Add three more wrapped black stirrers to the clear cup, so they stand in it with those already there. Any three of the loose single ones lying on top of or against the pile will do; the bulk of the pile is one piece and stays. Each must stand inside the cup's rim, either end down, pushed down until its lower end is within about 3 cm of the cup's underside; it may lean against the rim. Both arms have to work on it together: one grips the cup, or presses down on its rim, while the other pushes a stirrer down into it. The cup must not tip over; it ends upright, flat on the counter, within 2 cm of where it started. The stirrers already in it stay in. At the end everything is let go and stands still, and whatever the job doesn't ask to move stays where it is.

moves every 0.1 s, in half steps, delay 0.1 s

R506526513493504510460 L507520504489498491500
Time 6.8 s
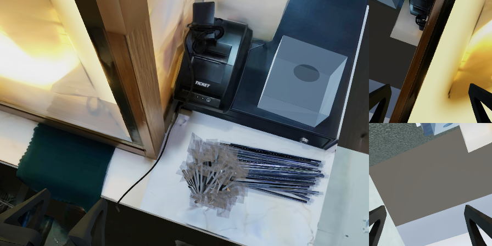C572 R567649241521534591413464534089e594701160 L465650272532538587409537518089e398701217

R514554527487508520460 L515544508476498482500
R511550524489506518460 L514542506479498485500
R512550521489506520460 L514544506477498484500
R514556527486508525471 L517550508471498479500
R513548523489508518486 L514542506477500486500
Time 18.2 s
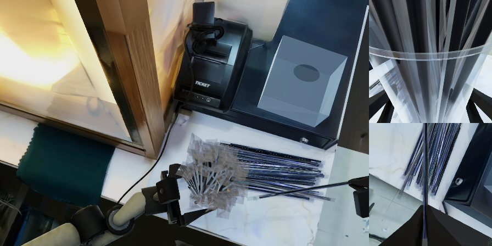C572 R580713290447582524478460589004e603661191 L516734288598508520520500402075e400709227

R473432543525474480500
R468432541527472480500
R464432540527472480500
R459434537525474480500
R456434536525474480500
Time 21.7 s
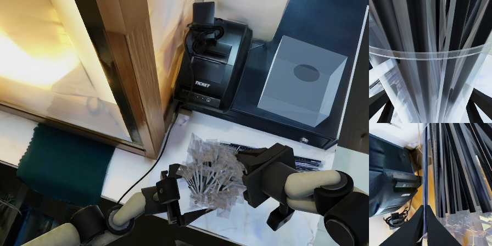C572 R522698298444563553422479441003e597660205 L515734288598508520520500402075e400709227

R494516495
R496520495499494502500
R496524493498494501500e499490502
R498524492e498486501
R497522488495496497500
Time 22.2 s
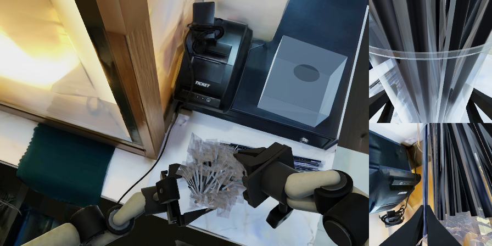C572 R521698298441560553424480438003e597660205 L515735289597509521521500402075e400709227

R497522490493496498500
R499522490493498498500
R499522490493498498500
R497522490493498498500
R497520490495498497500
R497520490495498497500
R497520490493498498500
R497520490493498498500
R497520490495498497500
R497520490496498499500
R497520490494498500500
R497520490494498500500
R497520490493498498519
R500520492495498497519
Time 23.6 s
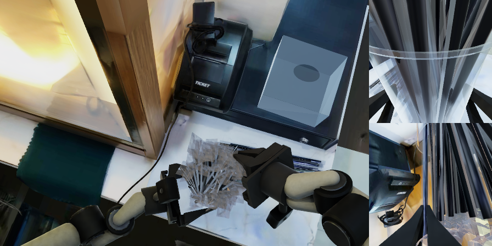C572 R521699298441561553424480438006e596659205 L515734289598509521521500402075e400709227

R498516492496498499514
R501494502
R501490504
R499492502
R501492502
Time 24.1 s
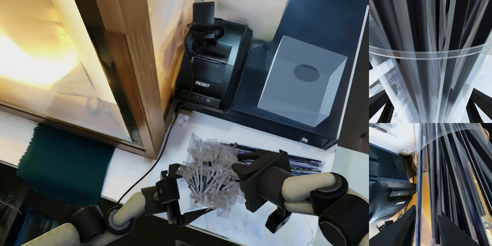C572 R521703296440563550425479437021e596659205 L515734289598508521521500402075e400709227

R507466504499504502500
R514440506497506503500
R516442504487514506500
R516462499476522511500
R520482496470528513500
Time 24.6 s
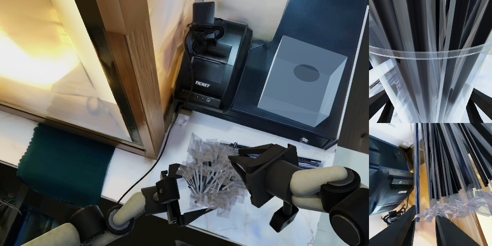C572 R522694297441564549422472444021e596655204 L515734289598508521521500402075e400709227

R524484495472528512500
R524486491472526512500
R527482492472528512500
R531488491472528512500
R532490489472526512500
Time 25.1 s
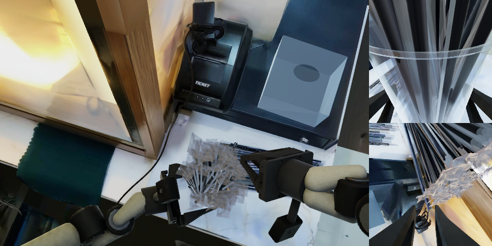C572 R528691295445570545417451474021e595652202 L515734289598508521521500402075e400709227

R538494487472526512500
R540496486472526512500
R541500484472526512500
R541502482472526512500
R542508479470526513500
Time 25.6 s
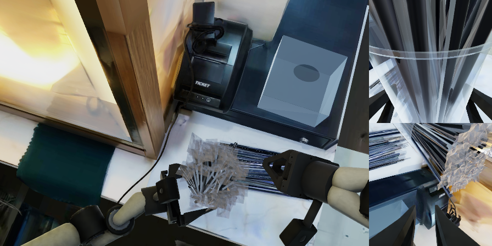C572 R537690292446575540421439507021e597650197 L515734289598508521521500402075e400709227

R544510481471526515500e517520474
R549514482473526514493e517526474
R551518483473526514493
R556524484470528513495
R551520483470526513500
